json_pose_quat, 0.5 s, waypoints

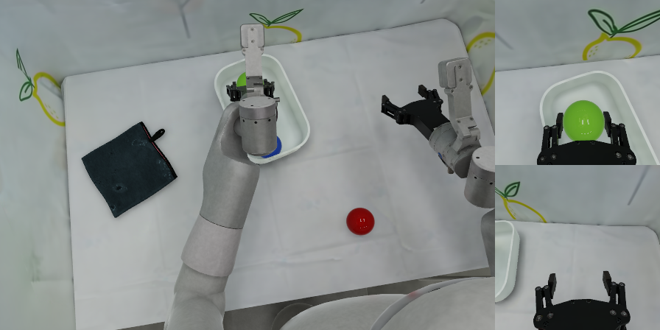R 460 -210 169, 80 14 -58, 17 -99 0, 71. L 550 89 105, 64 -2 -77, -3 -100 0, 60. Camera 151 136 970, 25 -2 -97, -12 -99 -1
{"right": {"position": [0.460, -0.210, 0.169], "rotation": [0.040, -0.885, -0.074, -0.457], "gripper": 0.071}, "left": {"position": [0.550, 0.089, 0.105], "rotation": [0.004, 0.940, -0.014, 0.341], "gripper": 0.060}}

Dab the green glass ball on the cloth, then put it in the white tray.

{"left": {"position": [0.561, 0.075, 0.100], "rotation": [0.004, 0.937, -0.014, 0.348], "gripper": 0.019}}
